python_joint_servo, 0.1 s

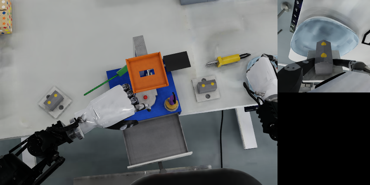R joints 55 -41 -17 79 -136 3 -38, 453 -358 76, 29 -46 -84, 85 52 0, 27, tips -15 120 192, -16 175 201, -26 128 150, -48 134 144, -69 139 137. L joints -28 29 -29 -83 126 26 -24, 332 14 175, -21 -75 -63, 44 -64 62, 44, tips 57 123 193, 60 189 202, 60 136 146, 80 139 136, 101 145 128. Camera 95 35 1181, 29 -1 -96, -5 -100 0
right.servo_j([0.965, -0.708, -0.297, 1.382, -2.373, 0.061, -0.672])
right.gripper.move(0.027)
right.move_thumb(-0.015, 0.120, 0.192)
right.move_index(-0.016, 0.175, 0.201)
right.move_middle(-0.026, 0.128, 0.150)
right.move_ring(-0.048, 0.134, 0.144)
right.move_little(-0.069, 0.139, 0.137)
left.servo_j([-0.485, 0.503, -0.500, -1.455, 2.196, 0.455, -0.414])
left.gripper.move(0.044)
left.move_thumb(0.057, 0.123, 0.193)
left.move_index(0.060, 0.189, 0.202)
left.move_middle(0.060, 0.136, 0.146)
left.move_ring(0.080, 0.139, 0.136)
left.move_little(0.101, 0.145, 0.128)

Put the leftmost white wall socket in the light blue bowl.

right.servo_j([0.948, -0.687, -0.300, 1.351, -2.379, 0.044, -0.676])
right.gripper.move(0.010)
left.gripper.move(0.049)
left.move_index(0.060, 0.188, 0.202)
